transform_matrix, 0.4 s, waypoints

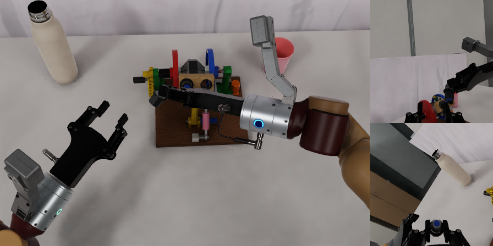R 566 49 219, 42 88 -19, 52 -41 -74, 19. L 532 139 210, 75 -62 22, -61 -78 -11, 33. Camera 172 42 774, 51 -3 -86, -6 -100 0
right matrix: 0.738 0.525 0.424 0.566 -0.213 -0.415 0.885 0.049 0.640 -0.743 -0.194 0.219; gripper: 0.019
left matrix: -0.244 -0.613 0.751 0.532 0.052 -0.782 -0.621 0.139 0.968 -0.112 0.222 0.210; gripper: 0.033

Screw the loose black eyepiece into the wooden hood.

right matrix: 0.809 0.459 0.368 0.587 -0.251 -0.297 0.921 0.023 0.532 -0.837 -0.125 0.244; gripper: 0.000
left matrix: -0.320 -0.670 0.670 0.542 0.116 -0.730 -0.674 0.088 0.940 -0.138 0.312 0.223
